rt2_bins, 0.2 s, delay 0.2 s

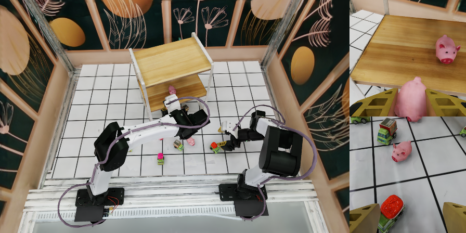R 231 -230 71, 19 80 -57, 98 -21 3, 61. L 326 2 190, 86 34 -39, 40 -92 6, 23. Camera -178 -9 967, 51 -2 -86, -3 -100 0

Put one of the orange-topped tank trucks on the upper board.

0 127 127 126 127 128 132 86 128 128 129 128 128 129 208
